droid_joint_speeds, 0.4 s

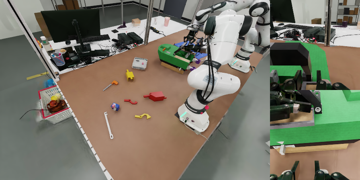R joints 63 30 -46 -114 76 109 -124, 496 -150 148, -21 69 -69, 97 21 -8, 30. L joints -53 38 -20 -102 93 99 -136, 463 -9 180, 94 21 -27, 22 -97 1, 30. Camera -50 1170 752, 47 -48 -74, -66 -75 7

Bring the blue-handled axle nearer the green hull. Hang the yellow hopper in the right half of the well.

[0.39, -0.28, -0.21, -0.29, -0.49, 0.33, 0.47, 0.66, -0.08, -0.09, -0.06, -0.03, -0.11, -0.11, 0.03, 0.66]
